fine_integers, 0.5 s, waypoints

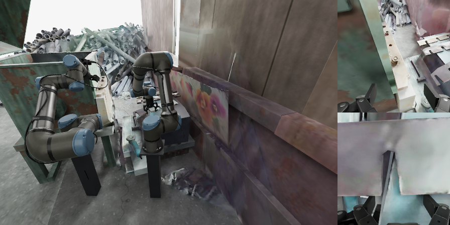R 519 -199 -6, 0 -8 -100, 46 -88 7, 88. L 259 198 406, 80 15 -59, 11 -99 -10, 87. Camera -829 -426 742, 88 3 -48, 4 -100 0
51931,-19921,-555,29728,7300,-230,8760,25943,19799,40582,-26782,-749,-13489,8717

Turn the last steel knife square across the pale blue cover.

54435,-17811,-528,30092,5953,-163,8750,25943,19799,40584,-26782,-749,-13490,8723
